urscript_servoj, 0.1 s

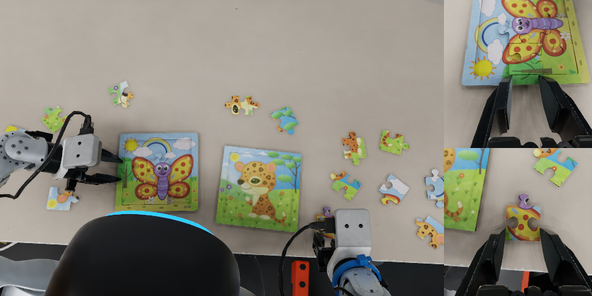R joints 49 -65 -20 -52 75 36 -21, 150 -219 11, 58 9 -81, 15 -99 0, 39. L joints -30 86 -60 1 -45 -18 -49, 210 171 16, 11 -74 -67, -99 -15 0, 29. Camera 64 -44 672, 31 4 -95, 14 -99 0
servoj([0.8638, -1.1429, -0.3499, -0.9013, 1.3114, 0.6216, -0.3682]) # right
rq_move(133) # right
servoj([-0.5176, 1.5033, -1.0517, 0.0228, -0.7872, -0.3107, -0.8496]) # left
rq_move(164) # left

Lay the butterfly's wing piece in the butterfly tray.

servoj([0.8657, -1.1432, -0.3538, -0.9012, 1.3162, 0.6235, -0.3688]) # right
rq_move(148) # right
servoj([-0.5098, 1.5029, -1.0645, 0.0208, -0.7829, -0.2888, -0.8490]) # left
rq_move(163) # left
